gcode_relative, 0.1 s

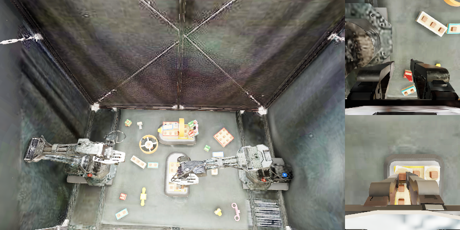R -101 -29 106, -27 1 -96, 2 100 0, 12. L -2 334 199, -1 0 -100, -1 -100 0, 26. Camera -219 19 1228, 44 2 -90, 3 -100 0

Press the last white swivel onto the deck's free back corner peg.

T1 G91 G1 X0.0 Y0.0 Z-0.4 A0.0 B0.0 C0.3 S0.0
T2 G91 G1 X0.0 Y0.0 Z0.0 A0.0 B0.0 C0.0 S27.0
